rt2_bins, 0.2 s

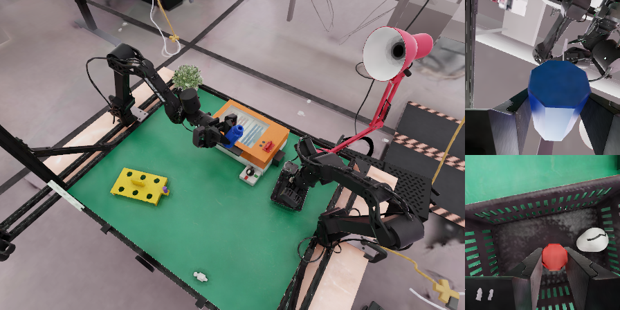R 93 -282 45, 0 30 -95, 100 -2 0, 19. L 31 -63 246, -17 -98 14, 93 -20 -31, 38. Camera -389 -344 914, 46 31 -83, 55 -83 0

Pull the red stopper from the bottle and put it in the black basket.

0 128 128 125 128 128 128 255 128 128 128 128 128 128 255
